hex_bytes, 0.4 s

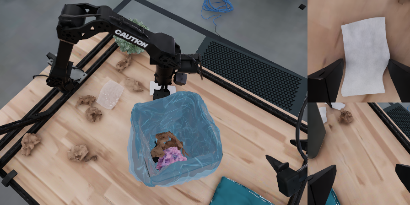R 323 516 94, -32 74 60, 88 0 47, 79. L 26 695 371, 1 100 0, -16 0 -99, 55. Camera 710, -1 91 41, 100 1 0

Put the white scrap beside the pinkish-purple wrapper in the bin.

8008008008008008000117F08DC4067D184491F584
